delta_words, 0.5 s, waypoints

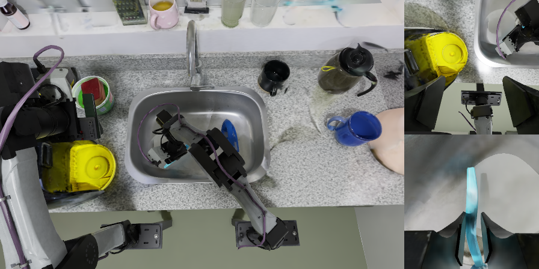R -122 938 218, -32 87 -37, -67 7 74, 22. L -307 527 191, -3 88 48, 100 0 5, 87. Camera 1001, -1 95 32, 100 1 0

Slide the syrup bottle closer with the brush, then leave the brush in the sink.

R left 18 up 80 away 22 tipaway 3 cw 23 tipleft 3 close 22 L right 39 down 7 near 17 tipaway 3 ccw 1 tipright 1
